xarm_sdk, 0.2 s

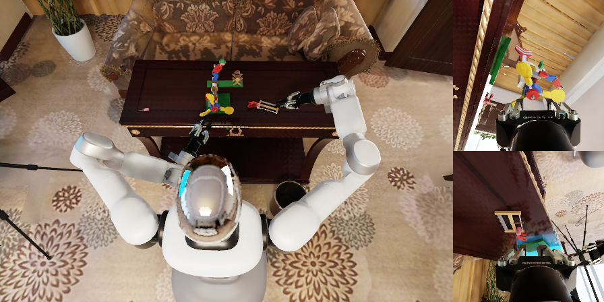R 648 -261 100, 21 79 -58, -93 35 13, 26. L 541 63 107, 88 -42 23, -2 45 89, 41. Camera -162 -37 1054, 49 1 -87, 3 -100 1
right.set_servo_cartesian([648.4, -261.0, 100.0, 167.4, 53.5, -120.7])
right.set_gripper_position(213)
left.set_servo_cartesian([540.9, 62.9, 107.0, 75.4, 22.8, 58.6])
left.set_gripper_position(342)

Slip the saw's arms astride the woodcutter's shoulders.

right.set_servo_cartesian([672.4, -263.0, 94.5, 168.9, 52.0, -120.1])
right.set_gripper_position(218)
left.set_servo_cartesian([540.9, 62.9, 106.8, 75.3, 22.9, 58.5])
left.set_gripper_position(366)
